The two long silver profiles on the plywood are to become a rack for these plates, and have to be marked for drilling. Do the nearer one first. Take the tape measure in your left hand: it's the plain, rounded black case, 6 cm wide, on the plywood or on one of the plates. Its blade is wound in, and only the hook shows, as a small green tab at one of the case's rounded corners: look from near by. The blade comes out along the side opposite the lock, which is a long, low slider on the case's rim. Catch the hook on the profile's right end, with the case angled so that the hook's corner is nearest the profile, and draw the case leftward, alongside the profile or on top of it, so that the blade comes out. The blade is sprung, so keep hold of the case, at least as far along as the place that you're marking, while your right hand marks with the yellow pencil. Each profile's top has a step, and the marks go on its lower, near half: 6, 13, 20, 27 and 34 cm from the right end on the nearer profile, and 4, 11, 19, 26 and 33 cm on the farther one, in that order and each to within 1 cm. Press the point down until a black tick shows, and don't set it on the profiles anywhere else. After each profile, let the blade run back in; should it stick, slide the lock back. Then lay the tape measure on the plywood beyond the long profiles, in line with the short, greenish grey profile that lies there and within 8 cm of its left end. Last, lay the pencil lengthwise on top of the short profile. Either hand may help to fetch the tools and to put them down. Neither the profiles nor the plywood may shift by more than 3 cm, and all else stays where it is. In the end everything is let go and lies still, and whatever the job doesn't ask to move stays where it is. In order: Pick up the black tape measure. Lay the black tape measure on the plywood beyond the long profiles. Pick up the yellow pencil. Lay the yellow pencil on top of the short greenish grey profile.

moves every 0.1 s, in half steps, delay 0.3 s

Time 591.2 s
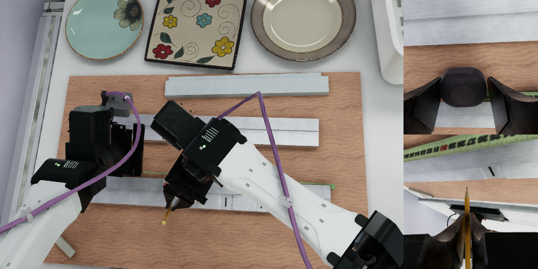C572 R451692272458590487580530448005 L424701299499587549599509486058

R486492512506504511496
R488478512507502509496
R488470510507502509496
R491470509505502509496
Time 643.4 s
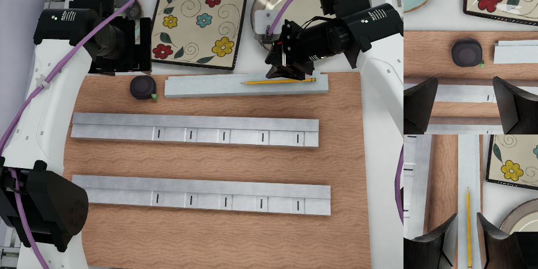C572 R499683334416554506504495600024 L431684340500594535600502493073

R500518500
R500516500
R500516500
R500516500
R500516500
R498516500
R500516500
R500514500
R500514498
R500512498
R500508498
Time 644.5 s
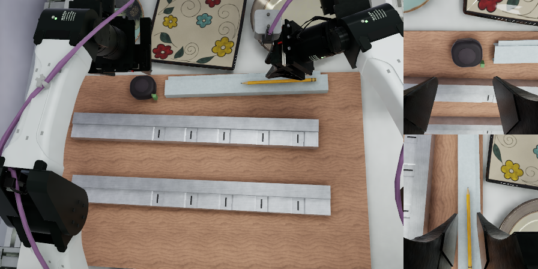C572 R499683334416554506504495600024 L431684340500594535600502493073

hold
hold
hold
hold
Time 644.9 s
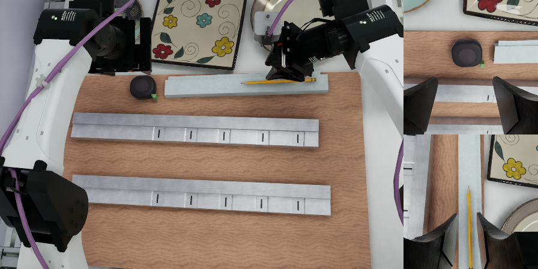C572 R499685334416555506504496600024 L431684340500594535600502493073

done
